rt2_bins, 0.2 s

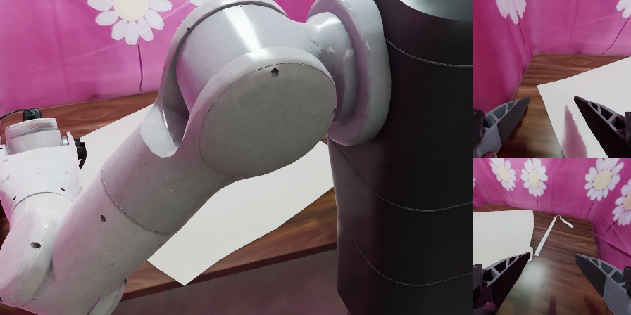R 357 -295 169, 78 24 -58, 29 -96 0, 80. L 549 420 46, 81 2 -58, 4 -100 2, 80. Camera -393 335 704, 76 -24 -60, -30 -95 0

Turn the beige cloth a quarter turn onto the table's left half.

0 128 128 128 128 128 128 0 128 133 126 130 128 131 0
